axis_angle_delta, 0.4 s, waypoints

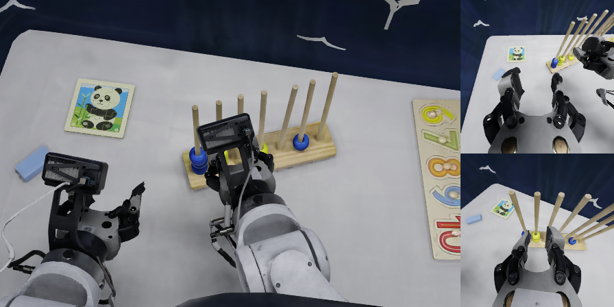R 530 60 156, 84 36 -41, 40 -91 2, 32. L 428 206 202, 88 -7 -47, -8 -100 0, 58. Camera 151 18 988, 40 4 -92, 10 -99 0

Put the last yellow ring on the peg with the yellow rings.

right position: 2.1 -5.9 -11.1; rotation: -0.81 0.40 -0.42 4.8; gripper: 3.1
left position: 0.0 0.0 0.0; rotation: -0.46 0.51 -0.73 0.1; gripper: 5.8
